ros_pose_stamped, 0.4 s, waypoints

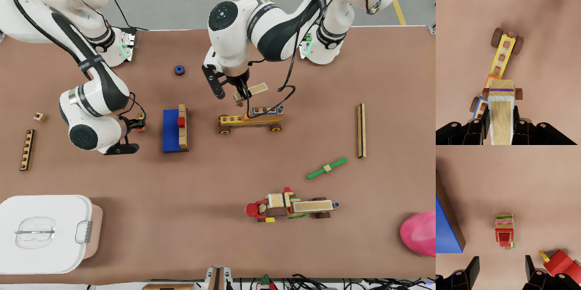R 420 -335 109, -54 -3 -84, 7 -100 -1, 63. L 367 103 227, -7 20 -98, -92 -38 -2, 31. Camera 830 28 933, -35 -2 -94, 0 100 -2
right_pose: {position: {x: 0.4203, y: -0.3354, z: 0.1095}, orientation: {x: 0.959, y: 0.035, z: -0.280, w: 0.004}}
right_gripper: {position: 0.0633}
left_pose: {position: {x: 0.3674, y: 0.1032, z: 0.2275}, orientation: {x: -0.828, y: 0.551, z: 0.085, w: 0.066}}
left_gripper: {position: 0.0313}

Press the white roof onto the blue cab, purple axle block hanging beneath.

right_pose: {position: {x: 0.4204, y: -0.3354, z: 0.1095}, orientation: {x: 0.959, y: 0.035, z: -0.280, w: 0.004}}
right_gripper: {position: 0.0640}
left_pose: {position: {x: 0.3844, y: 0.1327, z: 0.2302}, orientation: {x: -0.755, y: 0.643, z: 0.089, w: 0.089}}
left_gripper: {position: 0.0000}
